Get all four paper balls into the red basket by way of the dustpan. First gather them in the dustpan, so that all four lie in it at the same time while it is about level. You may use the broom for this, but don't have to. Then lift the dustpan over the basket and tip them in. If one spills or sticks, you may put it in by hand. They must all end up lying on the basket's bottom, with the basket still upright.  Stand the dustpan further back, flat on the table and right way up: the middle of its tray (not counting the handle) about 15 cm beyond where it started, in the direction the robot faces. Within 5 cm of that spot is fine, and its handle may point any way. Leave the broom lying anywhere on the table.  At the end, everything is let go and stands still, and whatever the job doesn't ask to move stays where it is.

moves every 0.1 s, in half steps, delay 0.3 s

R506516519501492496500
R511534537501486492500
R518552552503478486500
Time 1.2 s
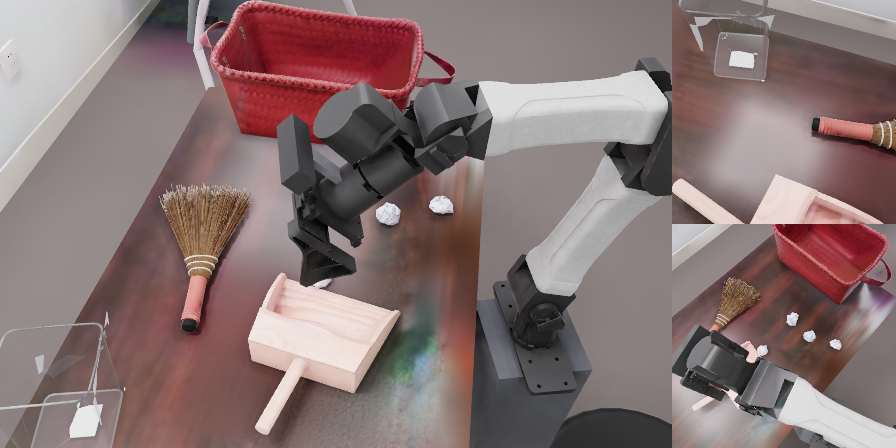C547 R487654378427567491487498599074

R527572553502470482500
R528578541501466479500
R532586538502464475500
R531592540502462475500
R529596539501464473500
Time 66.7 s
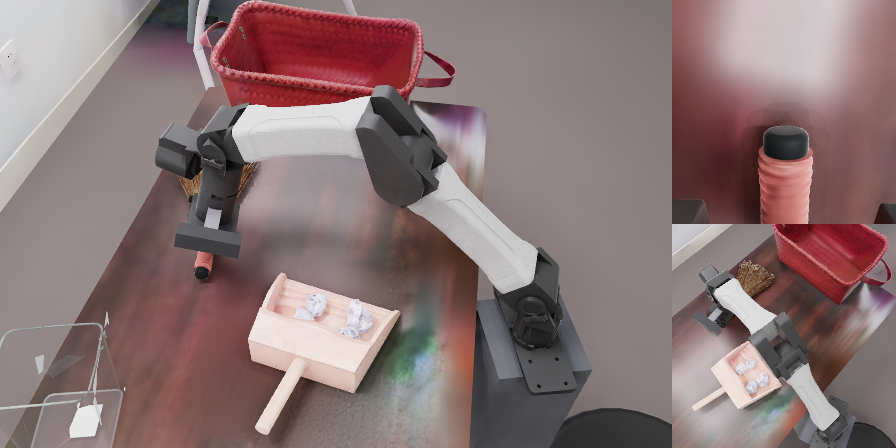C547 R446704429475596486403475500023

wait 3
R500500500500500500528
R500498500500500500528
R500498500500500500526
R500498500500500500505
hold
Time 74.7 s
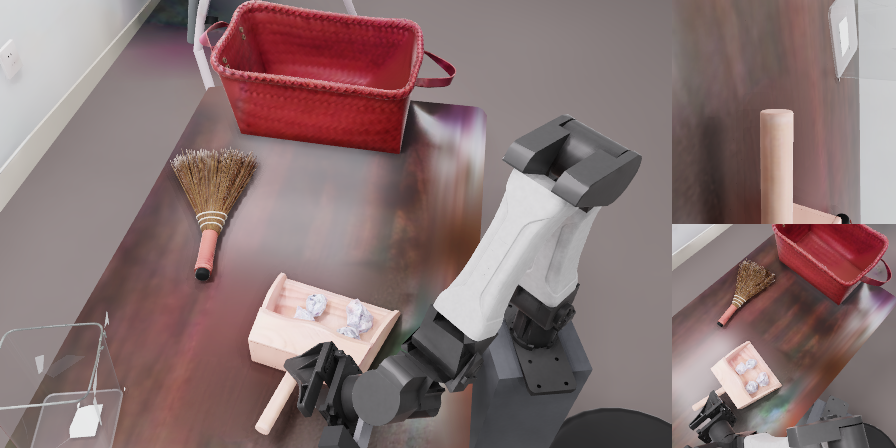C547 R486696360416552517452415522061

R468514494
R466512493
R468508494
R473504491
R478502491
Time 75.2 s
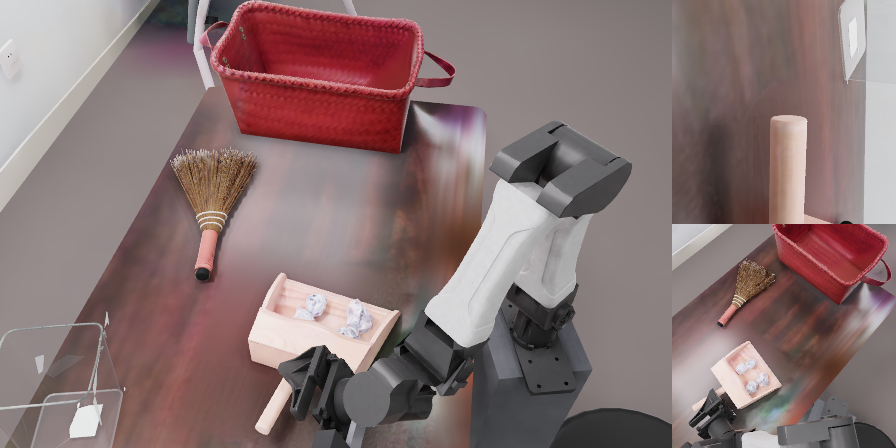C547 R484699360416552516451415521061

R478502491
R478502491
R478502491
R483500494
R491500497
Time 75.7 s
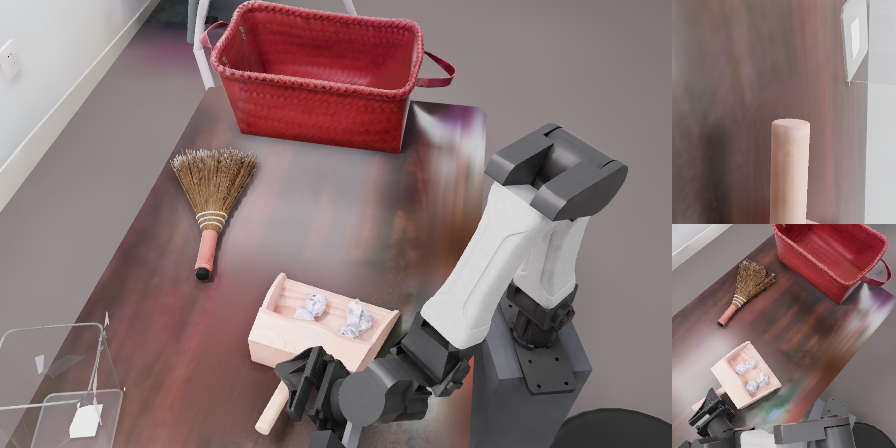C547 R482700361416552516451415520061

R496500499
hold
hold
hold
R500500500500502500460
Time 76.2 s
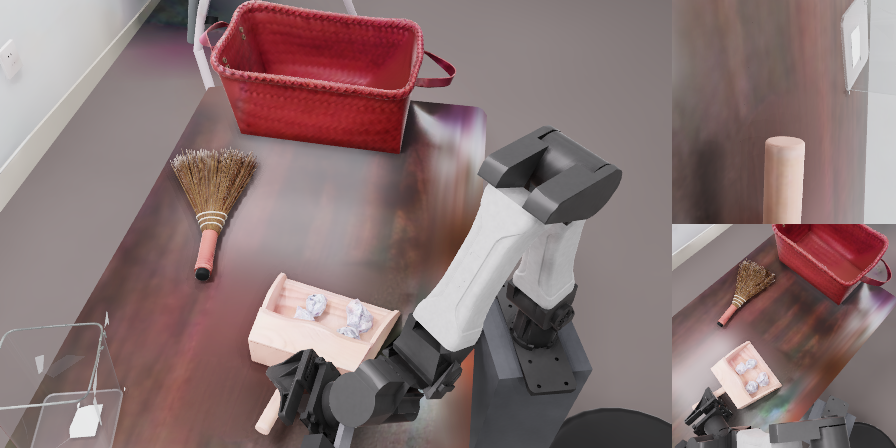C547 R480700360417553515450416519061

R500500500500502500460
R499500502500502500460
R501502503500502500475
R501500503500502500484
R501498503500502500484
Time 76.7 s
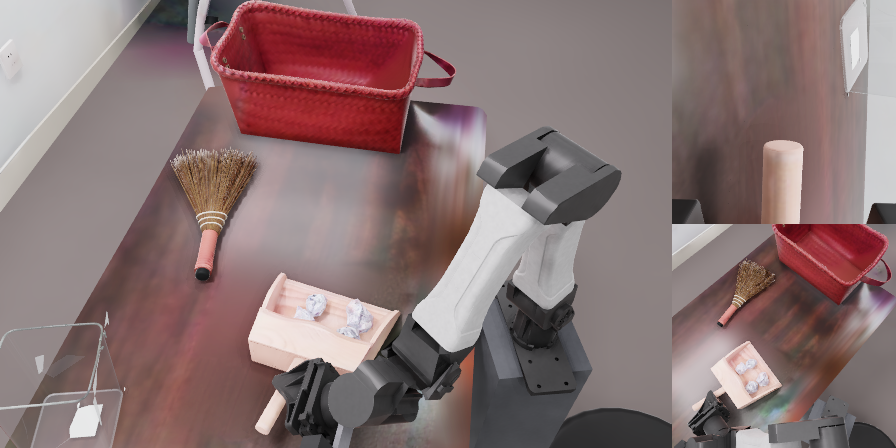C547 R480700359416553515450416519021

R501498503500502500484
R501478504503502499490
R502456507507502498490
R497424520508502501490
R492390531507502504490
R482364549505502510490
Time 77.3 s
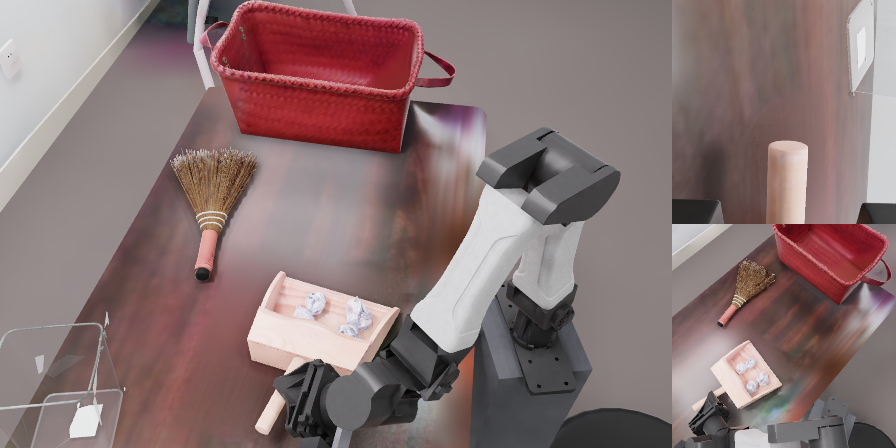C547 R480700360418555516447417517017

R477356562506502513490
R480368580508500509490
R483382589511498506490
R483394596509498505490
R480398597508496507490
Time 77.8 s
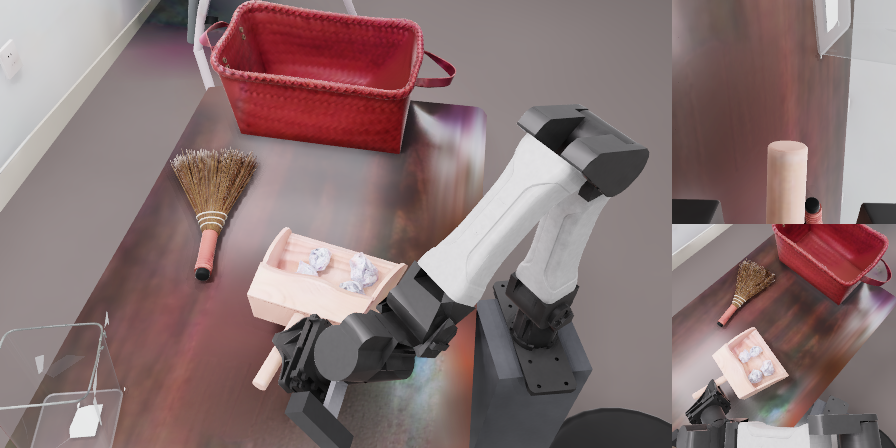C547 R480684370421558523445418517017

R482410587506494506490
R485422577506492506490
R487432565506490506490
R487438565506490506490
R485438569506492506490
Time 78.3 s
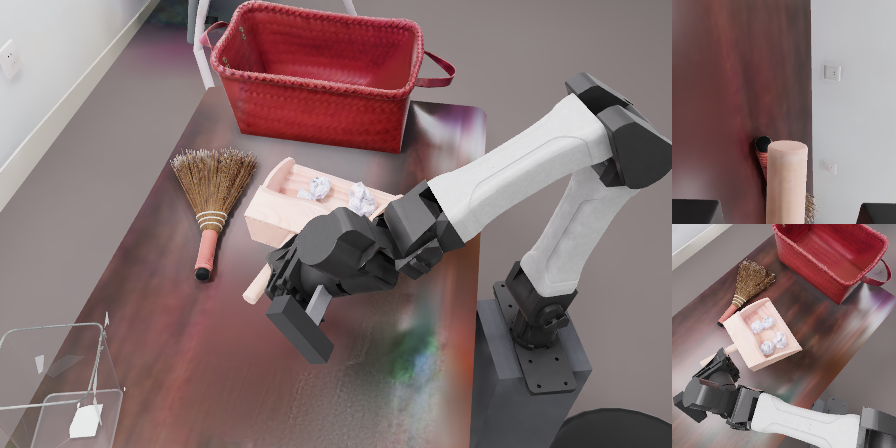C547 R477670392424558529445418519017

R485436569506492508490
R487436571506492508490
R487440571506492508490
R485442571506492508490
R483448570506492508490
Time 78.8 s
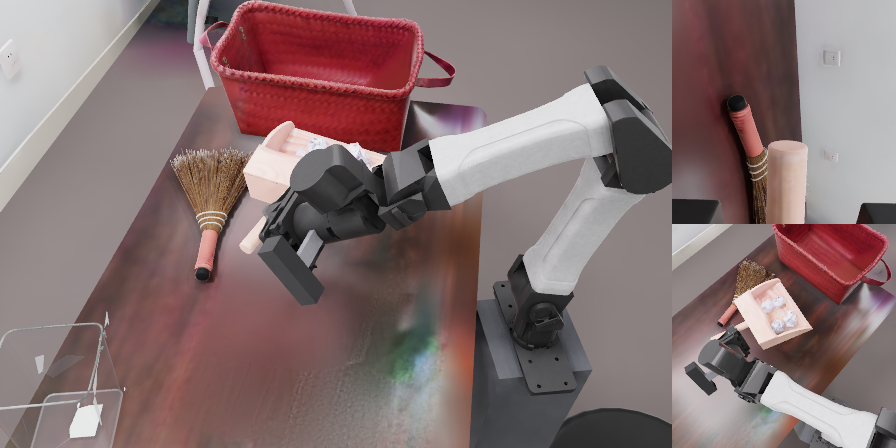C547 R475665407425559530445419521017

R480456571506492506490
R480466571505492504490
R479472571506492502490
R478472573505492504490
R478470573507492504490
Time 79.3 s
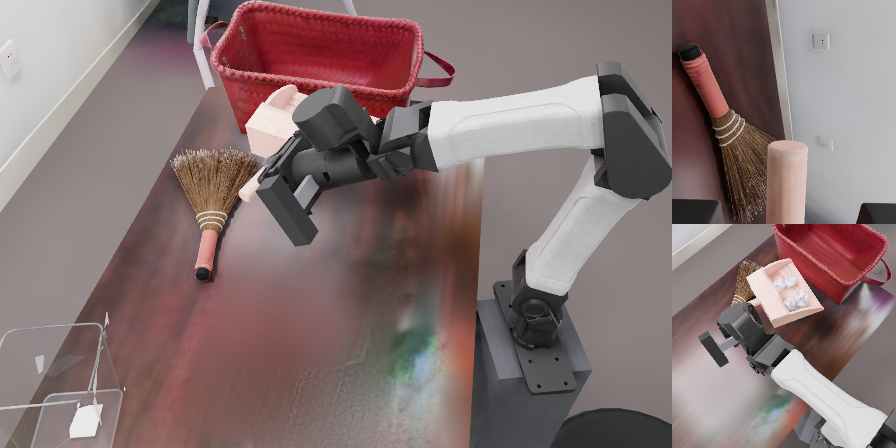C547 R474659426424557532448418524017

R480470573507492504490
R477468575506492506490
R477468575506492506490
R477470575507492504490
R477472575507492504490
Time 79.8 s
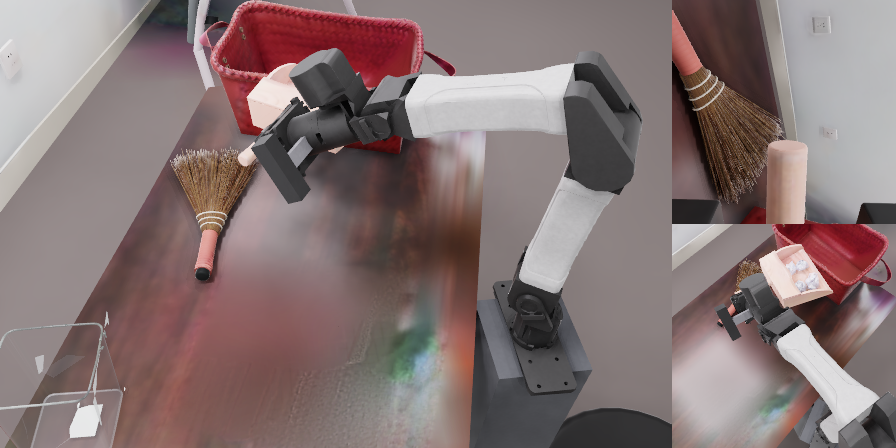C547 R472659444425558533449419528017

R478472573507492504490
R482474547507492504490
R483474539509492505490
R482472534509492505490
R482472540509494505490
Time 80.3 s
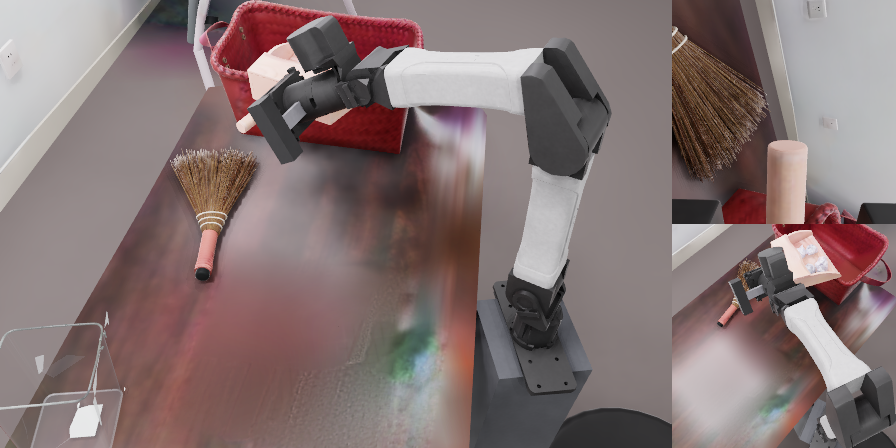C547 R470658461426558534450419530017

R487472538509494505490
R489474528509494503490
R487474521509494503490
R485472518509494503490
R487472519509494505490
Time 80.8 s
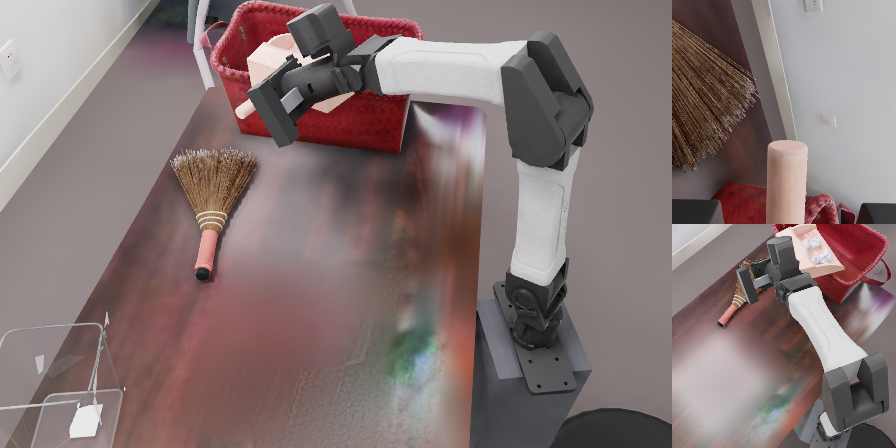C547 R469658469425557533451418531017

R491474520509494503490
R491474520509494503490
R489472520509494503490
R489472513509494503490
R489472507509494503490
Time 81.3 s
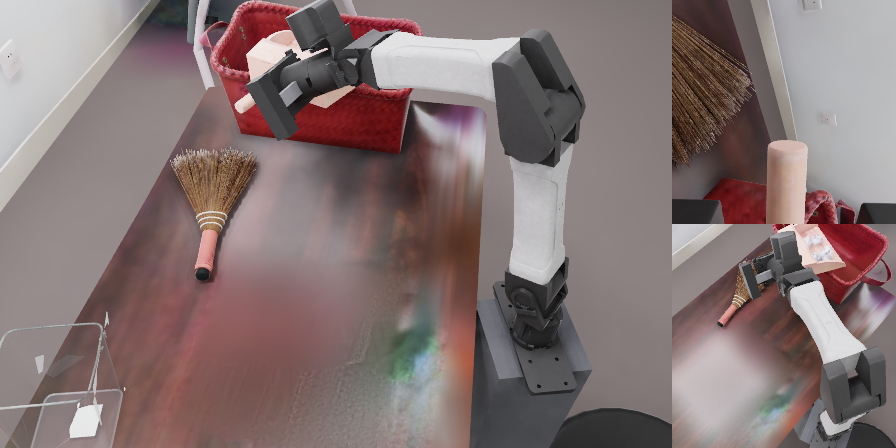C547 R468658473425557533452418532017

R491474503509494503490
R491474503509494503490
R491474503509494503490
R491474503509494503490
R493478502508496503490
R496484501506498502490
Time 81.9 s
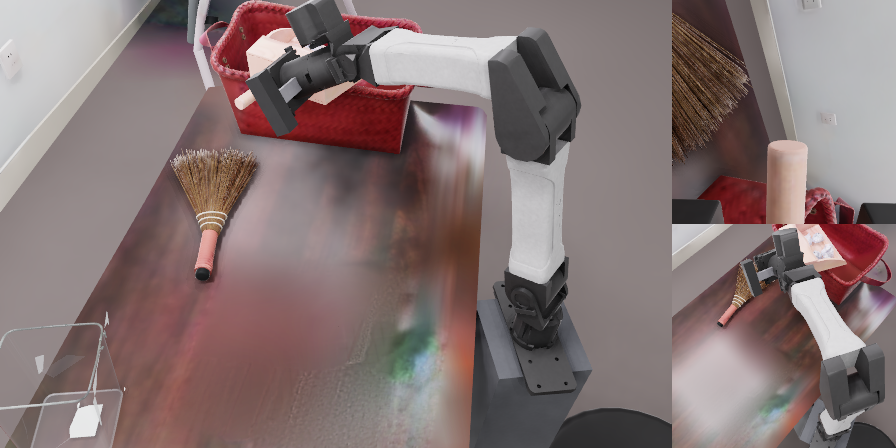C547 R468658475425557533452418532017

R497490501
R498494499
R498494499
R500494500
R500496500
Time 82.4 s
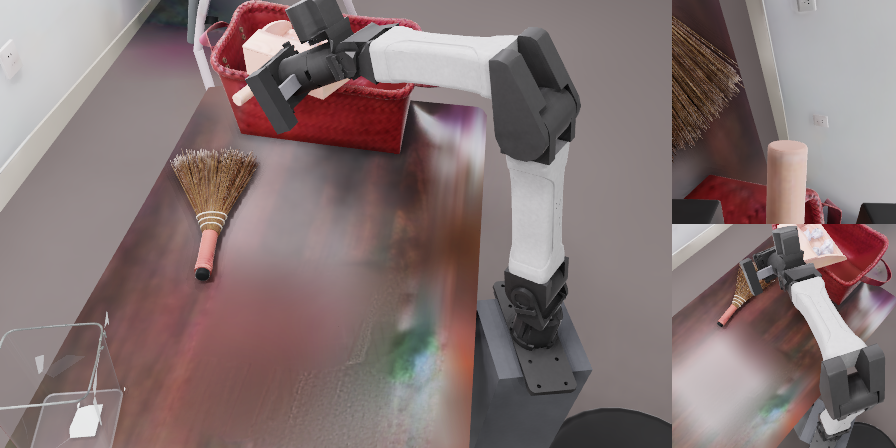C547 R467656475424556533451417528017

R500496500
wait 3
R503476503486500510490
R506454508473500518490
R509438516462500525490
R512438521456500530490
R513454519450498530490
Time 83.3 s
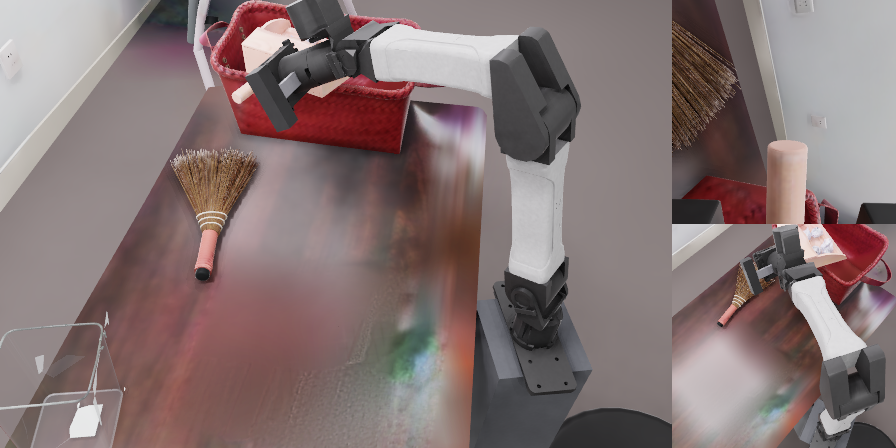C547 R467654475423555532453417530017

R511470516444496528490
R513476519442494527490
R515474520442494529490
R518472523444494530490
R520472523442494529490
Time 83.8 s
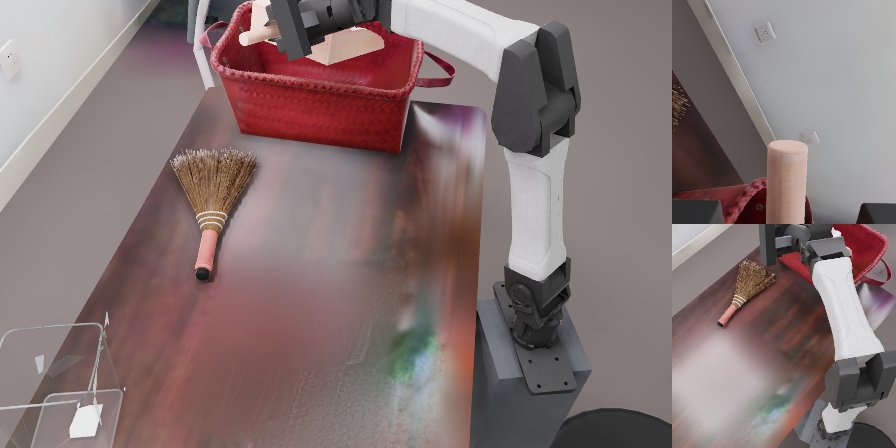C547 R471637483414545523471418549017

R514484515450492523490
R508498507458492518490
R501510496464492513490
R499514496467492510490
R502514501472494508490
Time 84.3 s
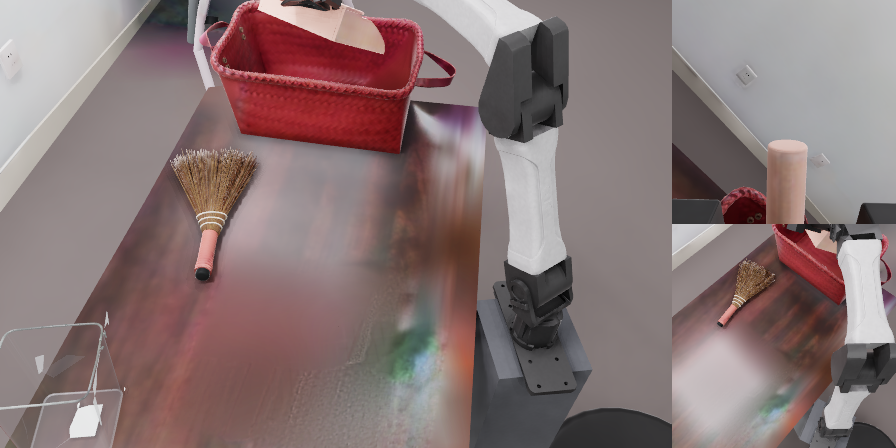C547 R477627492407533515486429569017

R504510506474494508490
R506510506475496506490
R505512504477496505490
R501518498480496502490
R500522494483496501490
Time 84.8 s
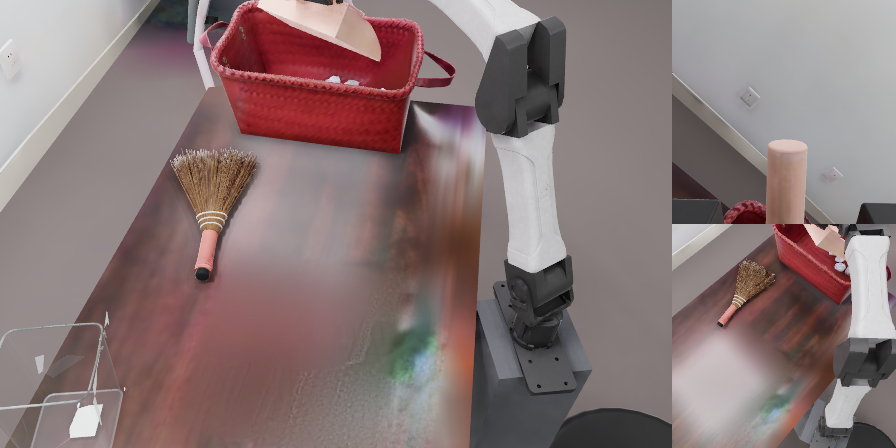C547 R478625493404528510489436576017

R498524493483496501490
R497524495484496499490
R499524496485496499490
R499522497488498498490
R501516498492500499490
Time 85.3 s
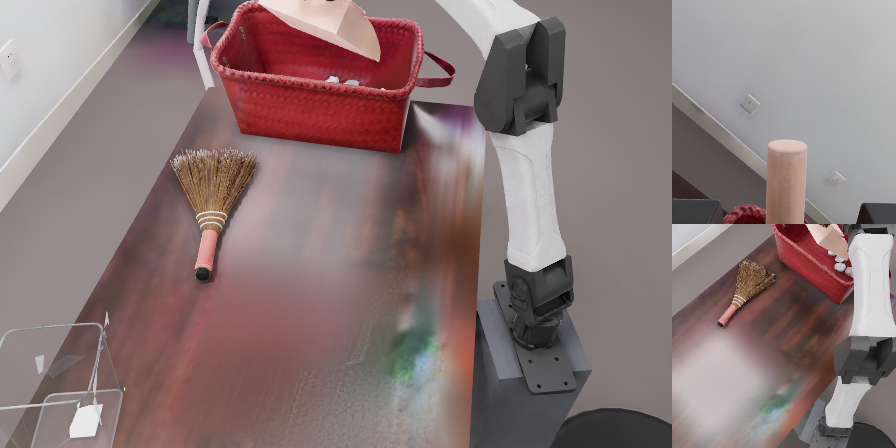C547 R478624494404526508490438578017

R501510498
R500510500
R500508500
R502508501
R502508501
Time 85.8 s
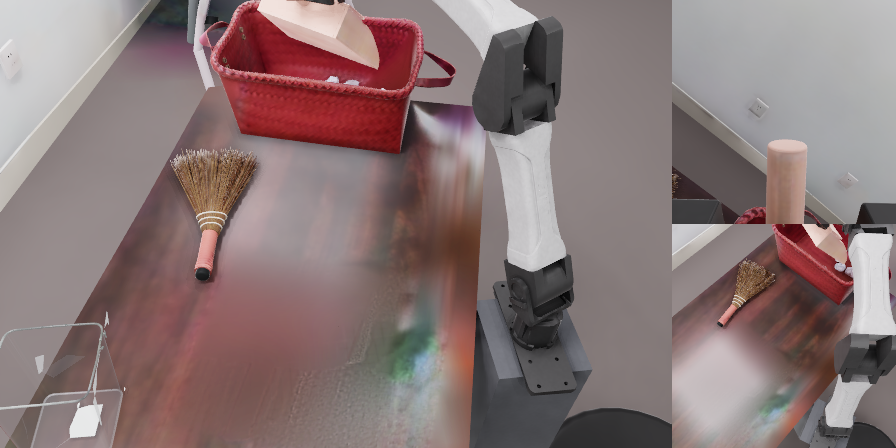C547 R478626493404526506489442581017

R502508501
hold
hold
hold
hold
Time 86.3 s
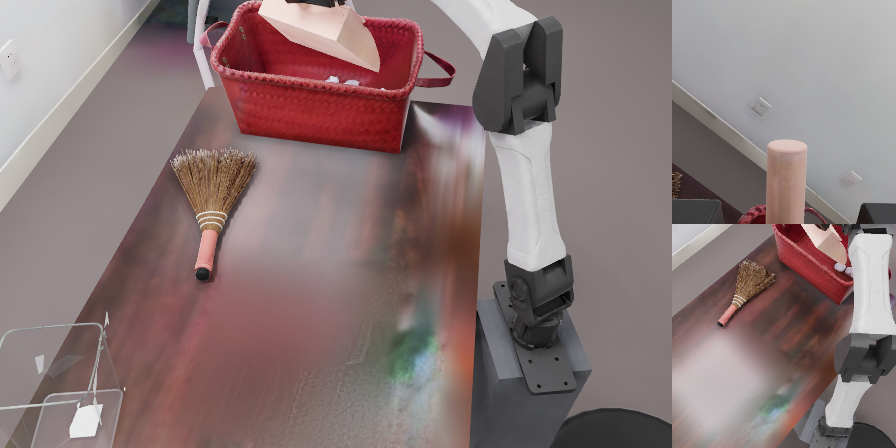C547 R478627493404527506489443582017

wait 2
R490500480513498492490
R481504462527498484490
R476506439539498477490
R471490415548494476490
R480466401553492480490
R492454405554492484490
R501458420548494489490
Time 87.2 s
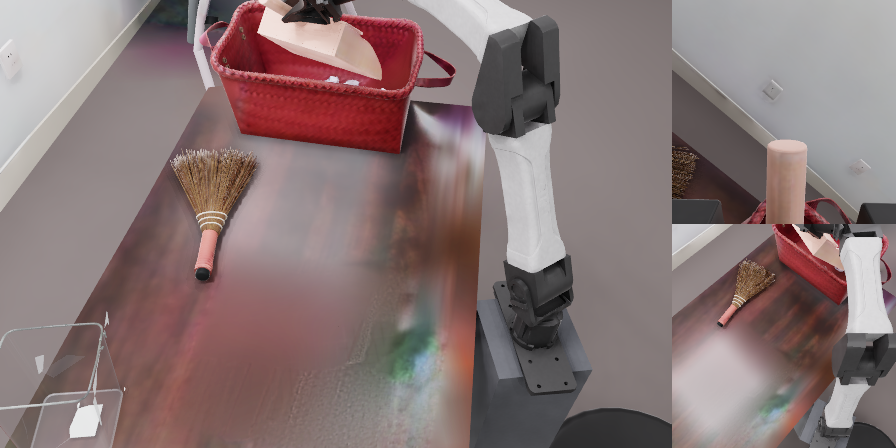C547 R475636489407536506482441578017

R504472425544494489490
R504484425539494490490
R503490421535494489490
R502484417534492492490
R507480416534492494490
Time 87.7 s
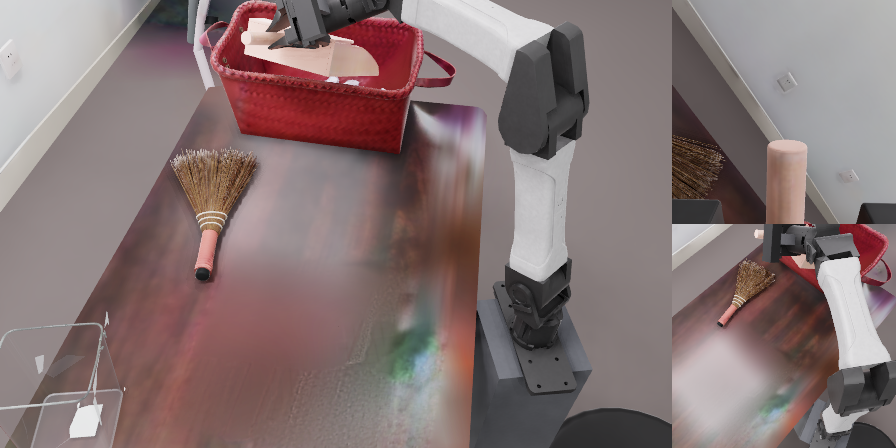C547 R472636470411544507469428562017

R508480418531492496490
R509482421528492497490
R508486420528490499490
R509490421526490498490
R508494420523490499490
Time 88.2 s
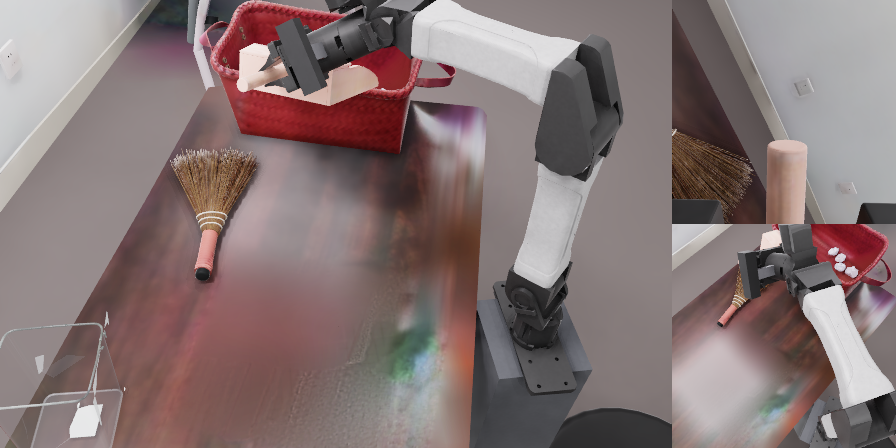C547 R471640451413550505459423549017

R507496422523490499490
R506498424523490499490
R504500423521490501490
R504502425521490501490
R502506429521492501490
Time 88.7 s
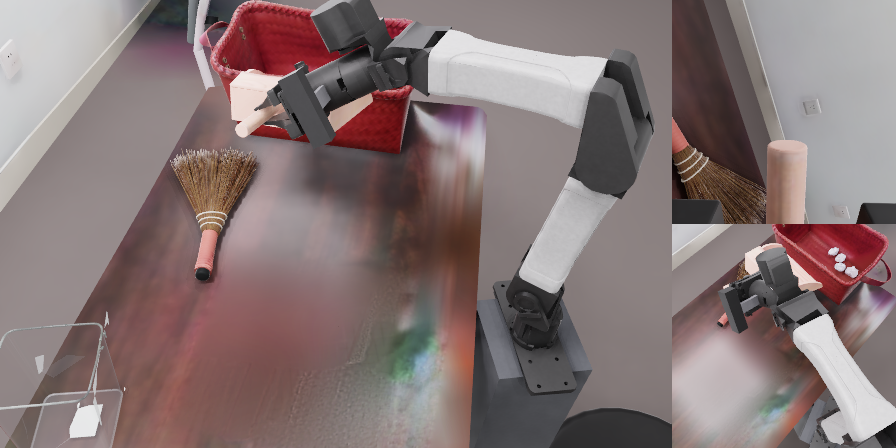C547 R471644434414552500452421538017

R502508429520490503490
R502512431518490502490
R501512433518490502490
R499514434518490504490
R497516434516490503490
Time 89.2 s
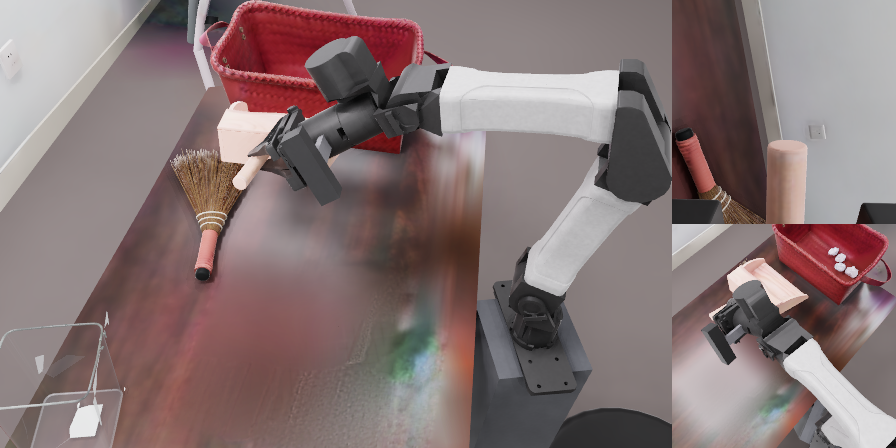C547 R470650416415553495448419527017

R498516436516490503490
R496518435514490503490
R494522437513490504490
R493524439511490504490
R491534438512490502490
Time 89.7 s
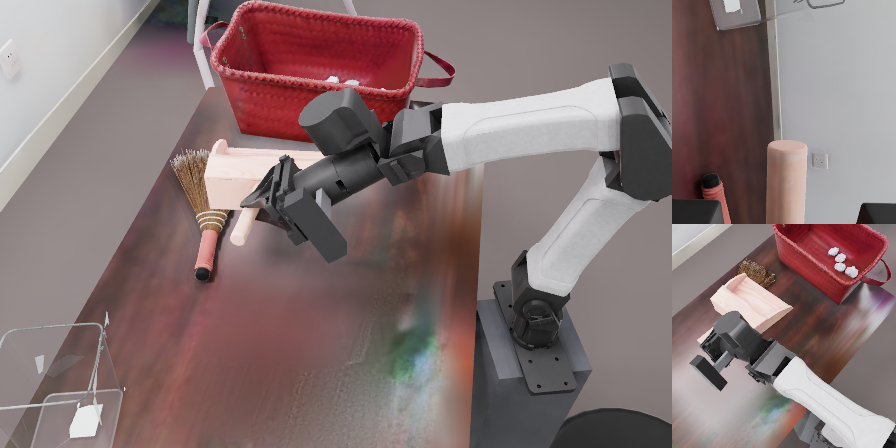C547 R469658400417554488445418517017

R489542439511490499490
R487552439509490497490
R486560441508490494490
R486562441509490497490
R486558441509490499490
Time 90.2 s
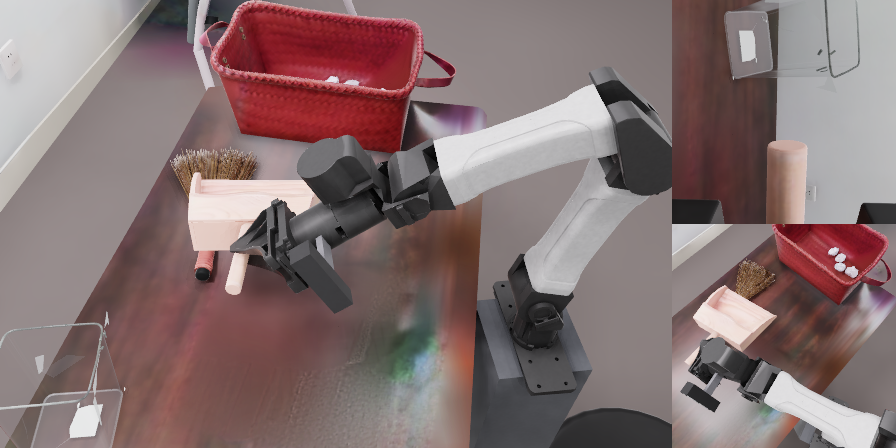C547 R466664385416551480447416508017

R488562441508490496490
R488564441508492496490
R489564444508492496490
R491568444508492496490
R490572448508492496490
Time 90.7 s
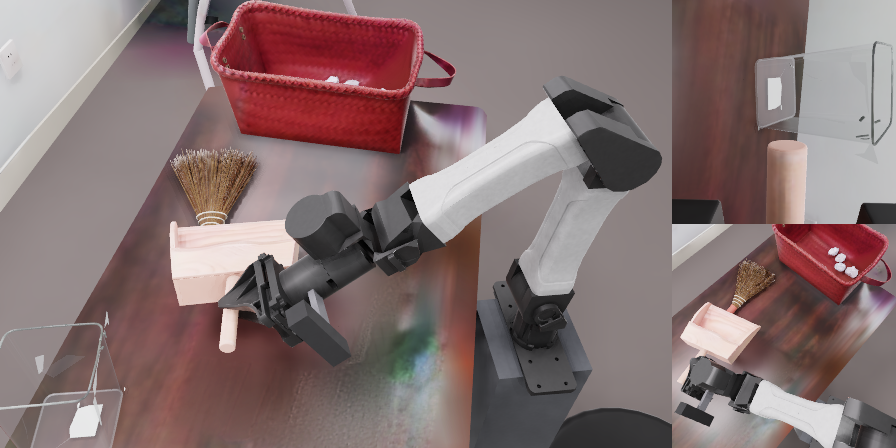C547 R463675372419552472446416501017

R491570451509494497490
R497552470508498496490
R499546477507500498490
R496538482506500500490
R496542480507500498490
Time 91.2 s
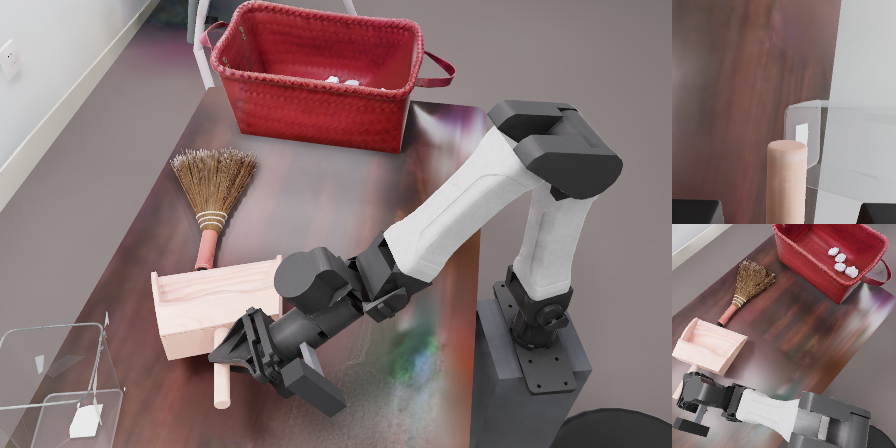C547 R460688360422553466446416495017

R502544482508500496490
R500534487507502498490
R501528492506502500490
R500524494506502500490
R502526494507504498490
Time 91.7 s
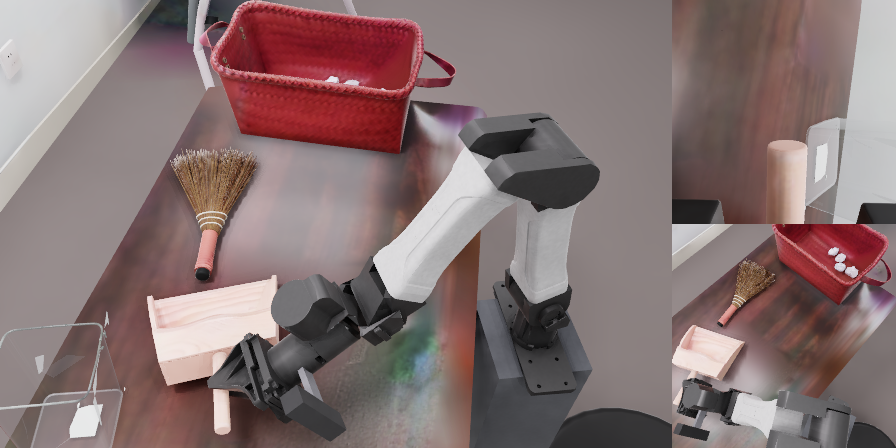C547 R459694356423553464446416493017

R502528494507502498490
R502528494506502500490
R501526496506502500490
R503522497507502498490
R506520496506502496490
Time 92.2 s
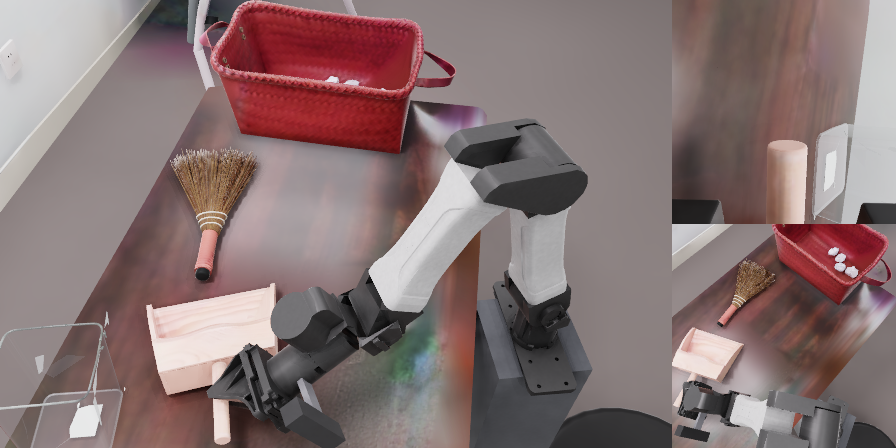C547 R459698354423552464446416493017

R506518496506502496490
R506518496506502496490
R506518496506502496490
R505518497506502496490
R504514499
R503510499
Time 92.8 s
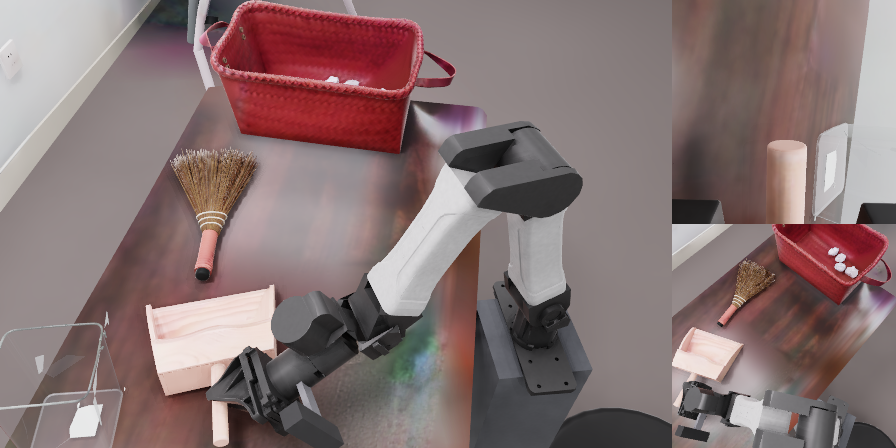C547 R459699354422552465447415492017

R502508501
R502506501
R500504500
R500504500
hold
